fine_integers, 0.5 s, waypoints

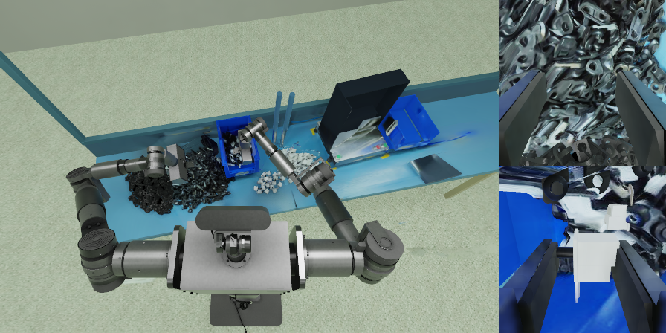R 577 -1 109, 26 5 -96, 95 16 27, 27. L 430 251 206, 20 -17 -96, -97 -18 -17, 35. Camera -121 -38 1332, 45 1 -89, 0 -100 -1
57673,-133,10918,19113,22560,3158,2677,42963,25116,20580,23756,-20044,4163,3500

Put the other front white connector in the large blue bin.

59067,171,6730,19076,22572,3009,0,43077,25341,20665,23817,-20031,4249,3556
